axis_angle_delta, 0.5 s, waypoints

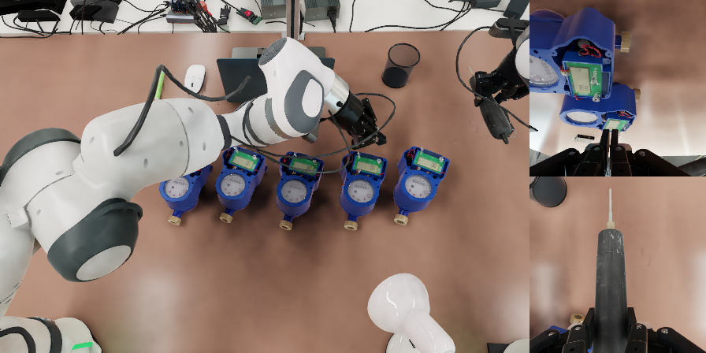R 577 -451 190, 5 7 -100, -5 -100 -7, 35. L 476 -196 180, -10 -69 -71, 99 -14 0, 4. Camera 10 8 957, 42 7 -90, 5 -100 -5

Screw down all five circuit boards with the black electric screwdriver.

right position: 1.4 -3.7 -10.4; rotation: -0.29 -0.96 0.00 16.9; gripper: 1.8
left position: -0.5 0.1 0.4; rotation: -0.35 0.30 -0.89 0.9; gripper: 0.4
